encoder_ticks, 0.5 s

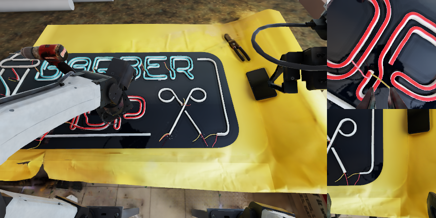R joints -12 76 98 -85 -6 -12, 267 -271 315, 46 1 -89, 2 -100 0, 98. L joints -18 93 60 -42 -18 -51, 331 178 76, 32 22 -92, 58 -82 0, 16. Camera 47 -2 566, 52 2 -86, 2 -100 -1
1907,2911,3163,1078,1981,1913,98,1845,3112,2726,1572,1846,1469,16

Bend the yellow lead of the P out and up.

1907,2911,3163,1078,1981,1913,98,1842,3296,2941,1306,1740,873,16
